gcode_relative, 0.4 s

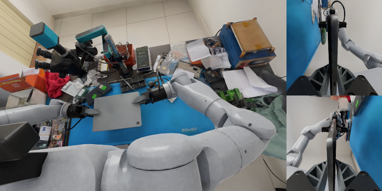R 254 -87 128, -23 97 0, 0 0 -100, 10. L 224 89 129, -23 -97 0, 0 0 100, 10. Camera 41 -209 709, 39 12 -91, -10 -98 -17

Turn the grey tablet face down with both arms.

T1 G91 G1 X0.6 Y-1.2 Z0.0 A0.2 B0.2 C-0.5 S7.3
T2 G91 G1 X0.0 Y-0.8 Z0.2 A0.0 B0.0 C0.0 S0.0
